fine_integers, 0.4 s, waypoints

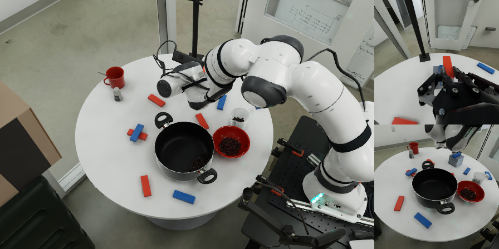R 666 -232 152, 4 -84 -54, -100 -4 -1, 29. Camera 170 679 1243, 30 -48 -82, -85 -53 1
66605,-23233,15201,16549,-15903,9160,2899

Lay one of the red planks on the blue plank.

67541,-22460,12064,16742,-15552,9225,2
